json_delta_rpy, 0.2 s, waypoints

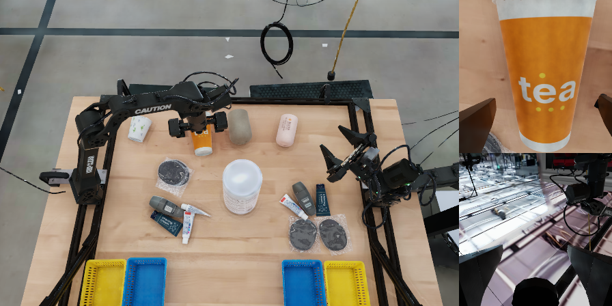R 108 -272 227, 68 70 21, -72 69 5, 80. L 199 111 79, 12 1 -99, 17 -99 1, 79. Camera -290 5 1026, 40 1 -92, 1 -100 0

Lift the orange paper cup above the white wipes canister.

{"left": {"position": {"x": 2.9, "y": -0.1, "z": -30.8}, "rotation": {"roll": 0.0, "pitch": 0.2, "yaw": 0.1}}}
